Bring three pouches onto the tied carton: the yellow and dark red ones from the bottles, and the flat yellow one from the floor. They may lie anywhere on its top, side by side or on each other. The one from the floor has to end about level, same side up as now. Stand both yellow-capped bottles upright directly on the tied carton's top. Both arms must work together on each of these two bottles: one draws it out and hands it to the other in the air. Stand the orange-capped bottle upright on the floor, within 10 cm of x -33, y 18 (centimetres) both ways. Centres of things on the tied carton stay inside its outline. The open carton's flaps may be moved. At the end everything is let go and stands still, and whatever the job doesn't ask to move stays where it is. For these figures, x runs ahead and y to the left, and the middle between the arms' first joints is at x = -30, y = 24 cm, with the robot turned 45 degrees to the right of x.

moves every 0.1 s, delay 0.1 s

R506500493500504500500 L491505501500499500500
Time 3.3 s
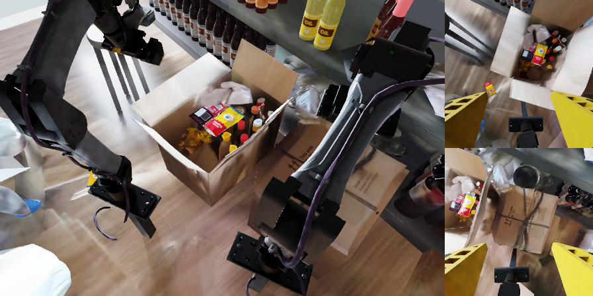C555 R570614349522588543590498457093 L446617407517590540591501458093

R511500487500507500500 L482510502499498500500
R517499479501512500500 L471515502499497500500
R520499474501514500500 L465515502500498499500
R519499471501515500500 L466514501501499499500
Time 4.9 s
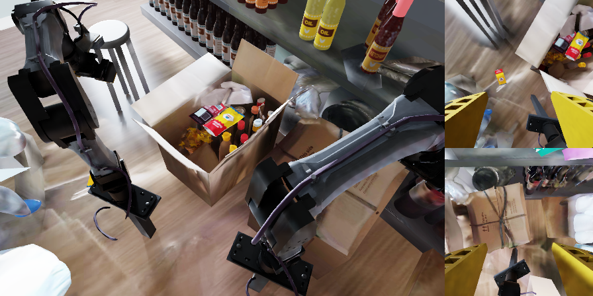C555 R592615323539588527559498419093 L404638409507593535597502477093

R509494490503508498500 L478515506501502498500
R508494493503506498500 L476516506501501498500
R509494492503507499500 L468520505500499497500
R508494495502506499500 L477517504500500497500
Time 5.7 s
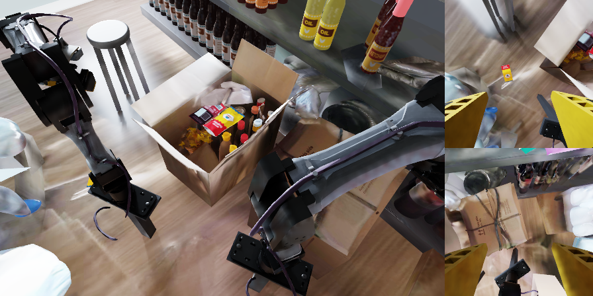C555 R595615318541588524552499414093 L384650411504595532599501485093

R503492500503503497500 L476514507502500498500
R503492499502502498500 L475514509502500499500
R502492499502502498500 L468519509502498499500
R502493500502502498500 L474513508
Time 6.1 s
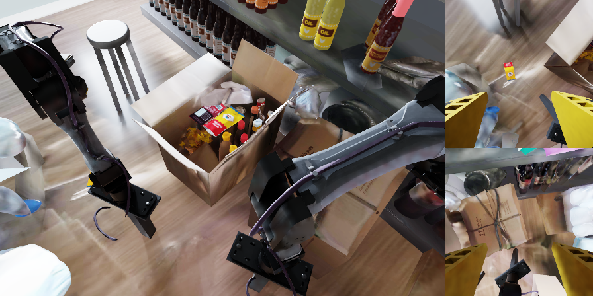C555 R595615318541588524551499414093 L376657411504595530599500488093

R502494500502502498500 L475515508502499500500
R502494500502502498500 L475518508502499500500
R502494500 L471526508500498500500
R501494500 L476521506
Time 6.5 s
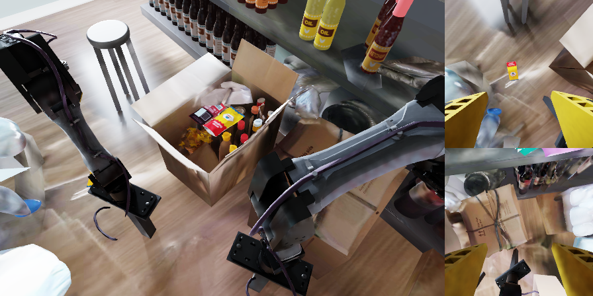C555 R595615318542588524551499414093 L368664412503596529600500491093

R501494500 L479523505500498500500
R501494500 L479525505500498501500
R501494500 L476533504499497501500
R501494500 L482529501498497501500
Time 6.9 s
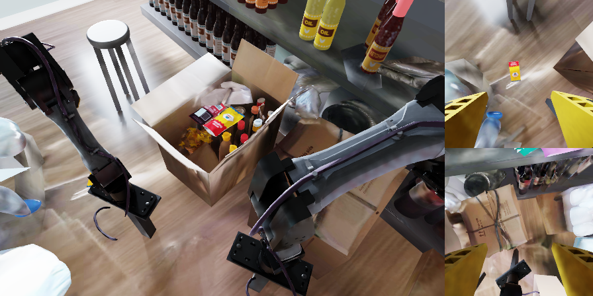C555 R595615318542588524550500414093 L362673414503596528600499494093

R501494500 L486533499497497501500
R501494500 L490537498496497500500
R501495500 L491547497495497499500
R501496500 L494540496495497498500
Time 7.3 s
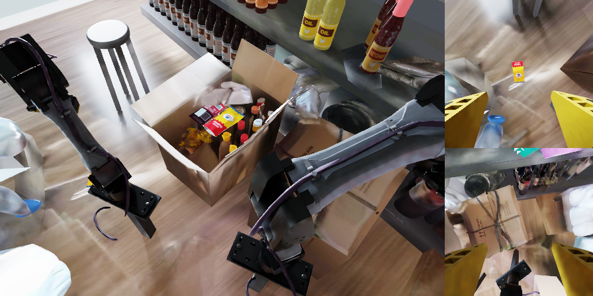C555 R596614318542587524550500413093 L358682415500596527600501496093

R500498499 L496540495495496499500
L496539496496496500500
L498547496495495499500
L501540495495496498500
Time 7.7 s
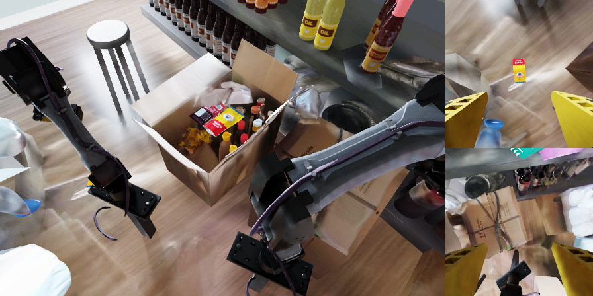C555 R596614318543587524549500413093 L356694414500597523600501498093

L501540496495496498500
L500540497495496499500
L501547497495496499500
L504540496495497499500
